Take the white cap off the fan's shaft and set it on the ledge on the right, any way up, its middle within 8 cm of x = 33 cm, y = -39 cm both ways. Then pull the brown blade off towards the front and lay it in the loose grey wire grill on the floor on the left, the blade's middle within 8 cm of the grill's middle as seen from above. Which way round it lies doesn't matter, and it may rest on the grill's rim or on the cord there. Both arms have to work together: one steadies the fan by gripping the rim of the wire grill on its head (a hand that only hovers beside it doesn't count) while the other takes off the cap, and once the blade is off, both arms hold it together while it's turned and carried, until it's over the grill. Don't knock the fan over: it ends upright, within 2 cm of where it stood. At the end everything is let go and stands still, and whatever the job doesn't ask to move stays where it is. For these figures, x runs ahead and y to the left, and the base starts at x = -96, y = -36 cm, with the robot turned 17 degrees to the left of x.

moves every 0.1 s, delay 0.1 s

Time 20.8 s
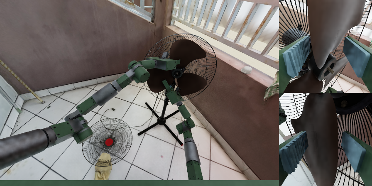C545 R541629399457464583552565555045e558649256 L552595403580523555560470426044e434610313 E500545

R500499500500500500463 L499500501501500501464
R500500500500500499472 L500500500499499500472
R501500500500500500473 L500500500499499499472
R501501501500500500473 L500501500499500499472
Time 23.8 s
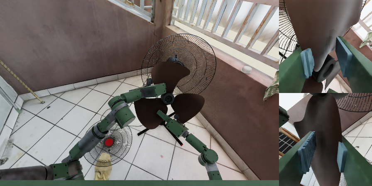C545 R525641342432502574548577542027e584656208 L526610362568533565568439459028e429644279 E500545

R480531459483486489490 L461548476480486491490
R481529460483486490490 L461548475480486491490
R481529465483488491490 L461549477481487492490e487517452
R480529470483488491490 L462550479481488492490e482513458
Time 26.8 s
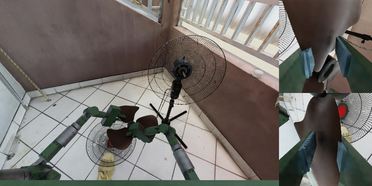C545 R480705342429568519565573478027e564653252 L470705378568567530551427545027e395648277 E500545

B511510521
B511509521
B511509520
B511509520
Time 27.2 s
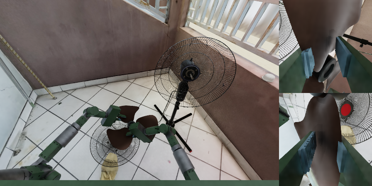C545 R480705342429568519565573478027e564653252 L470705378568567530551427545027e395648277 E500545

B511509520
B511509521
B511509521
B511509521
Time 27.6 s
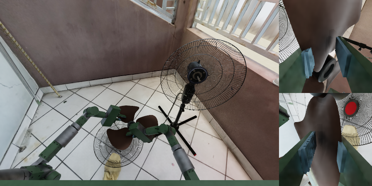C545 R480705342429568519565573478027e564653252 L470705378568567530551427545027e395648277 E500545

B511509521
B511509521
B511509520
B511509520
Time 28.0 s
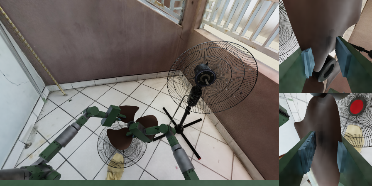C545 R480705342429568519565573478027e564653252 L470705378568567530551427545027e395648277 E500545

B511509521
B511509521
B511509521
B511509521
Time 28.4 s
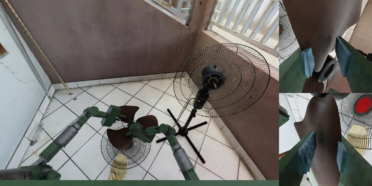C545 R480705342429568519565573478027e564653252 L470705378568567530551427545027e395648277 E500545

B511509520
B511509520
B508507515
B506505509
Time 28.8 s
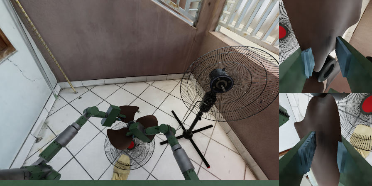C545 R480705342429568519565573478027e564653252 L470705378568567530551427545027e395648277 E500545

hold
hold
hold
hold
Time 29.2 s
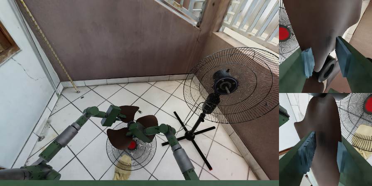C545 R480705342429568519565573478027e564653252 L470705378568567530551427545027e395648277 E500545

hold
R500510499 L500509499
R499519499 L500518498
R499531498 L499530498
R498541497 L499540497
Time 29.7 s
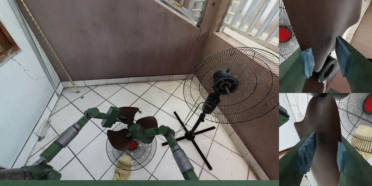C545 R479711342429568519564573478027e564653252 L469710377568567530551427545027e396648277 E500545

R498544497 L499544497
R498544498 L498544497
R499540499 L500537498
R499535499 L500532499
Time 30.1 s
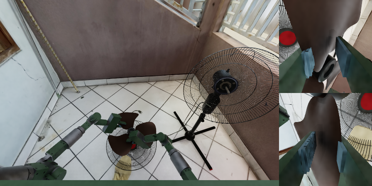C545 R478729341429568519565573478027e563652256 L468729376568567530551427545027e401646280 E500545

R499528500 L501527499
R500523501 L502522500
R500520501 L502519500
R500518501 L502516501
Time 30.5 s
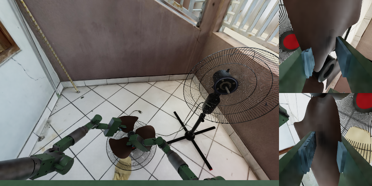C545 R478741340429568519565573478027e562650261 L468741375568567530551427545027e407642288 E500545

R500517501 L502516502
R500520501 L501519500
R500521500 L501519499
R500518501e504525497 L503514503e496534486
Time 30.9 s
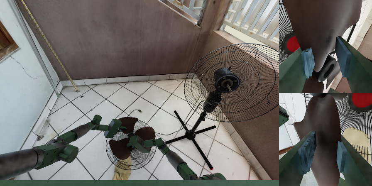C545 R478744340429568519564573478027e561649264 L468744375568567530552427545027e410637294 E500545

R500520501e505529496 L502519500e493544478
R500521499 L501523496e496538484
R501521499 L500522497
R500521499 L501520498
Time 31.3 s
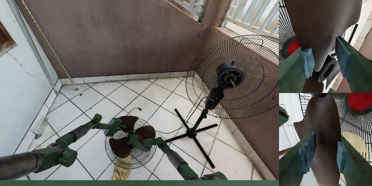C545 R478742341429568519564573478027e562649264 L468741376568567530552427544027e409638292 E500545

R500520500 L501520499
R500520500 L501520499
R501521500 L501520499
R500520500 L501519499
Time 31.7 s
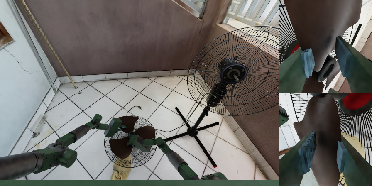C545 R478742341429568519564573478027e562649264 L468742376568567530552427545027e409639292 E500545

R500520500 L501519499
R500520500 L501520499
R500518501 L501518499
R500516500 L501515500
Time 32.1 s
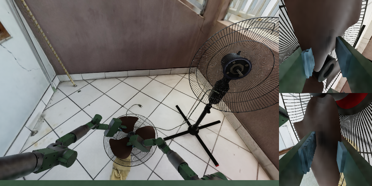C545 R478743340429568519564573478027e562649264 L468743375568567530552427545027e409638292 E500545

R500510501 L502508503
R501511500 L501510500
R500507500 L501506499
R500503500 L501502499
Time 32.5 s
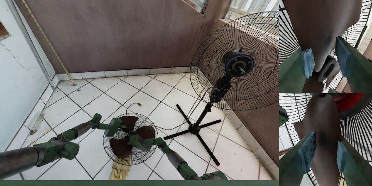C545 R478743341429568519564573478027e562649265 L468743376568567530552427544027e411634297 E500545

Le500504496
hold
hold
hold
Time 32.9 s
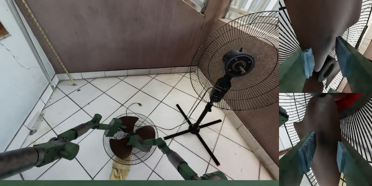C545 R478744341429568519564573478027e562649265 L468743376568567530552427545027e411635296 E500545

hold
R500500500501499499527 L501500499499500500526e498507493
R500501500501499499527 L501500499499500500526e498507493
R500501499500500500521 L501502498501501500520
hold
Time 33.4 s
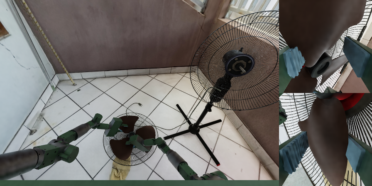C545 R478743341430569519566573480052e562649265 L470742376569566530550427547052e411636295 E500545

hold
hold
hold
R506495498 L494494498
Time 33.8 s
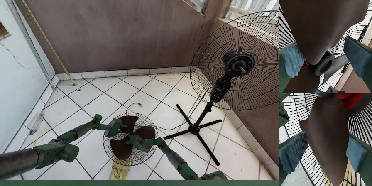C545 R478743341430569519566573480053e563649264 L469743375569566529550427546052e410637294 E500545

R511489497 L488489495
R520484493 L479488485
R525478492 L475481486
R525469492 L476469488
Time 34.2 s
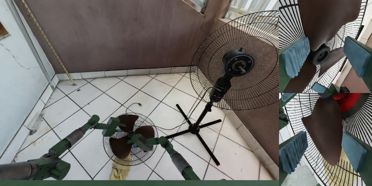C545 R484736340429568520565573480053e567653257 L464735374569565530549426546052e401646281 E500545

R521459493 L479460489
R515459495 L484461491
R511464496 L488466494
R507474497 L492475496
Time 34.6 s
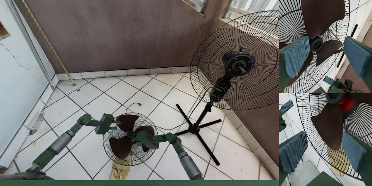C545 R491720338429568520565573480053e574656248 L457719371569565530549426546052e390650270 E500545

R505483498 L495483498
R503493498 L498493498
hold
hold
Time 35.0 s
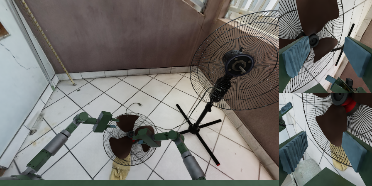C545 R493713337429568520565573480053e575657246 L455712370569565530550426546052e387650268 E500545

hold
hold
hold
hold
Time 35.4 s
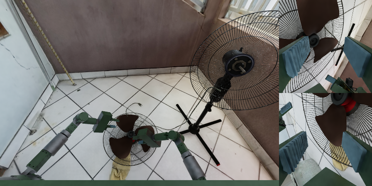C545 R493713337429568520565573480053e575657246 L455712370569565530550426546052e387650268 E500545

hold
hold
hold
hold
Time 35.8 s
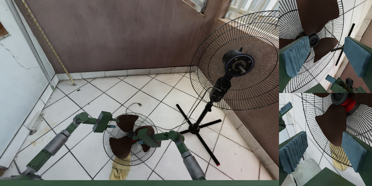C545 R493713337429568520565573480053e575657246 L455712370569565530550426546052e387650268 E500545

hold
hold
hold
hold
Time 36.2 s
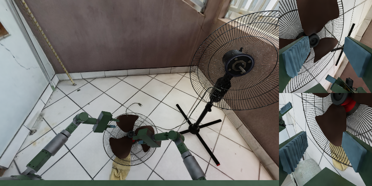C545 R493713337429568520565573480053e575657246 L455712370569565530550426546052e387650268 E500545

done
